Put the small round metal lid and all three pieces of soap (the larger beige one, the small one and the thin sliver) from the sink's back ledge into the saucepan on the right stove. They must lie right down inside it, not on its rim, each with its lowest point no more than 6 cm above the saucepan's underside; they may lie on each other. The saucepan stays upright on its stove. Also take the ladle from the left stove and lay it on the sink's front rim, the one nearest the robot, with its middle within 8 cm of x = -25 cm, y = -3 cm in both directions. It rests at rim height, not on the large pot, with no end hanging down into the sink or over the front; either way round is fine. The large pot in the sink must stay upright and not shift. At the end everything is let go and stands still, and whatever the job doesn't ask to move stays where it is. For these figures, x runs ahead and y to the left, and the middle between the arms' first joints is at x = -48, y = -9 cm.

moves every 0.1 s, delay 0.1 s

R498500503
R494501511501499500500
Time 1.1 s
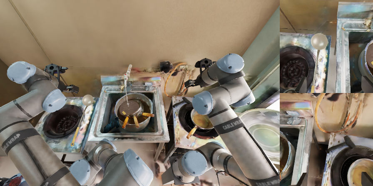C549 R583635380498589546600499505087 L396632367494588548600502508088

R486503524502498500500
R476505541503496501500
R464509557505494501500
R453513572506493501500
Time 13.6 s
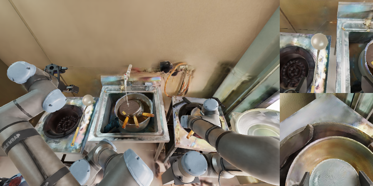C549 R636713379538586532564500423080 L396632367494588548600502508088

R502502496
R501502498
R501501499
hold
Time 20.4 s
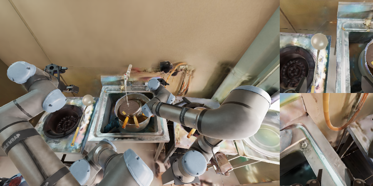C549 R539702418527587542585499447040 L396632367494588548600502508088

R399487486501491499500
R377483474502489499500
R364481462503488499500
R389485466502490499500
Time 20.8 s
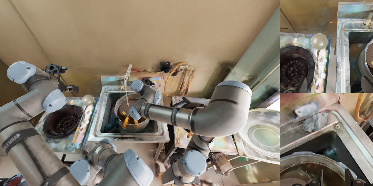C549 R511698414524586545589499454040 L396632367494588548600502508088

R386484457503490499500
R394485453503490500500
R404486452503491500500
R423488459502493500500
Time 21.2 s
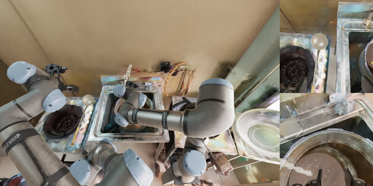C549 R483694403520585549593500462040 L396632367494588548600502508088

R449492471501495500500
R470496482
R485499491
R493500496
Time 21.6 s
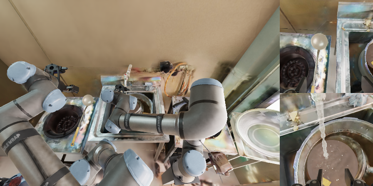C549 R469691395517584551594501467040 L396632367494588548600502508088

R497501498
hold
hold
hold
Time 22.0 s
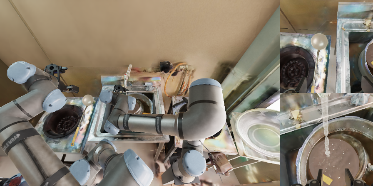C549 R467691394517584551595501467040 L396632367494588548600502508088

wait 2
R497502506
R486507522500497500500
R471516546499493500500
R457526572499489500500
R450538596500486500500
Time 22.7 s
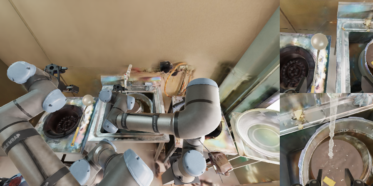C549 R464693399516584551595500470040 L396632367494588548600502508088

R450548613501484500500
R463540592501487500500
R471542592502488500500
R479540584503489499500
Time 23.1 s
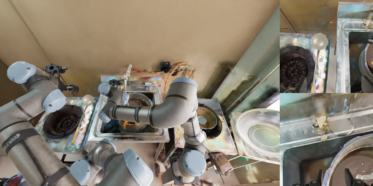C549 R452703421510584553598500481040 L396632367494588548600502508088

R486535571503491499500
R491525551502493499500
R495516532501496500500
R498508517
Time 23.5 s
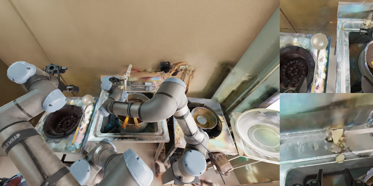C549 R447711438506583555599500489040 L396632367494588548600502508088

R499504508
R499502504
R499500502
hold
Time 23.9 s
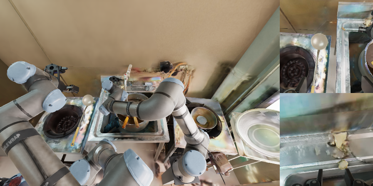C549 R447713441506583555599500490040 L396632367494588548600502508088

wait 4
R505503502
R509507505
R514510507
R517512509
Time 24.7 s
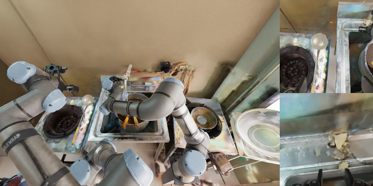C549 R447713442505583555599500490040 L396632367494588548600502508088

R518514510
R517513509
R513514509
R510514509
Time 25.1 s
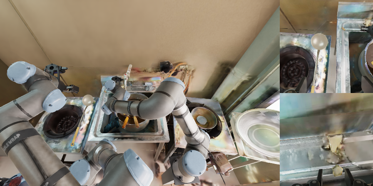C549 R451716444505583555599500490040 L396632367494588548600502508088

R506515509
R504515510
R503512507
R501508505
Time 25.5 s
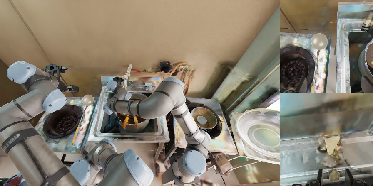C549 R453719447505583555599500490040 L396632367494588548600502508088

R501505503500500500460
R501503502500500500460
R500501501500500500460
hold
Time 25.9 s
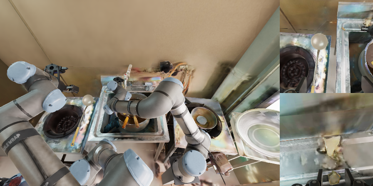C549 R453720448505583555599500490026 L396632367494588548600502508088

R500500500500500500474
R500500500500500500480
R500500500500500500480
R500500500500500500480
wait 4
R498495497
R496490495
R493485492
